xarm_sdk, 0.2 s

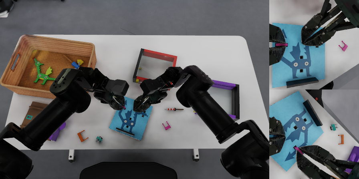R 403 -23 30, -33 56 -76, 86 51 1, 0. L 413 40 41, -15 -44 -89, -94 33 -1, 5. Camera 146 -6 872, 39 -1 -92, 2 -100 2
right.set_servo_cartesian([402.6, -23.0, 30.4, 179.3, -40.6, 121.3])
right.set_gripper_position(0)
left.set_servo_cartesian([413.1, 40.0, 41.0, -179.6, -27.6, -109.6])
left.set_gripper_position(45)

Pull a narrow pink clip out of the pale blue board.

right.set_servo_cartesian([401.9, -24.9, 26.5, 179.6, -40.2, 120.8])
left.set_servo_cartesian([413.2, 40.1, 47.9, -179.6, -27.7, -109.7])
left.set_gripper_position(0)
